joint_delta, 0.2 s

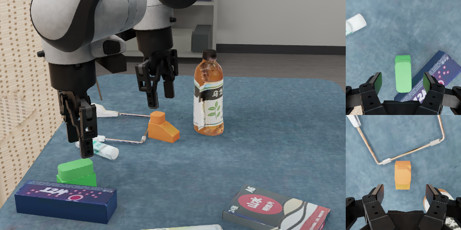R joints 10 12 -11 -134 6 140 -32, 487 -258 94, -11 3 -99, -33 -94 1, 62. L joints -20 31 -4 -106 1 136 74, 589 -11 96, -1 -2 -100, -60 80 -1, 61. Camera 307 754 481, 14 -91 -38, -99 -15 0

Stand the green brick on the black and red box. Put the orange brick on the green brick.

R501494500496500499501499 L491509511518508490469500
